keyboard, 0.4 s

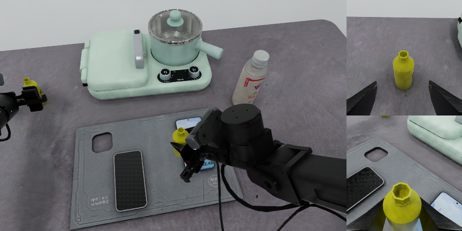R 15 496 282, -71 52 48, 57 0 82, 36. L -391 498 414, -16 51 84, 98 0 19, 61. Camera 607, 0 82 57, 100 0 0

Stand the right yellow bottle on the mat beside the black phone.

R> a52 s21 q2 x36
